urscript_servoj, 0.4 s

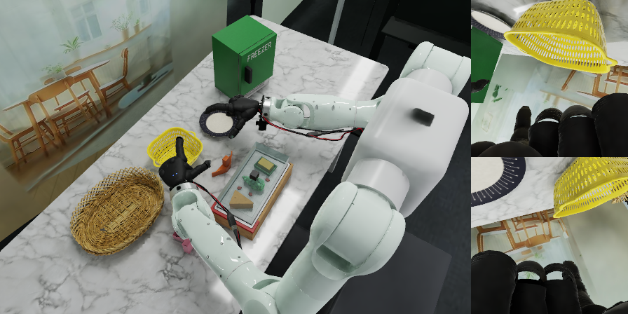R joints -87 -64 66 -87 -46 -5 -8, 506 -97 112, 26 83 -49, -96 16 -24, 93, tips -42 -84 201, -29 -204 193, -10 -130 105, 7 -131 92, 23 -123 99. L joints 81 -62 -65 -84 46 -18 0, 499 81 125, 6 -79 -61, 98 -7 19, 94, tips -69 87 202, -64 205 188, -21 130 100, -12 126 86, 11 123 92. Camera 24 545 1079, 32 -48 -82, -83 -55 0
servoj([-1.5200, -1.1171, 1.1511, -1.5238, -0.7953, -0.0947, -0.1361]) # right
rq_move(0) # right
set_thumb([-0.042, -0.084, 0.201]) # right
set_index([-0.029, -0.204, 0.193]) # right
set_middle([-0.010, -0.130, 0.105]) # right
set_ring([0.007, -0.131, 0.092]) # right
set_little([0.023, -0.123, 0.099]) # right
servoj([1.4100, -1.0764, -1.1423, -1.4634, 0.8005, -0.3124, 0.0037]) # left
rq_move(0) # left
set_thumb([-0.069, 0.087, 0.202]) # left
set_index([-0.064, 0.205, 0.188]) # left
set_middle([-0.021, 0.130, 0.100]) # left
set_ring([-0.012, 0.126, 0.086]) # left
set_little([0.011, 0.123, 0.092]) # left

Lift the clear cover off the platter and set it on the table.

servoj([1.5499, -1.0250, -1.1571, -1.7057, 0.8079, -0.1516, -0.0793]) # left
rq_move(26) # left
set_thumb([-0.063, 0.092, 0.204]) # left
set_index([-0.058, 0.200, 0.190]) # left
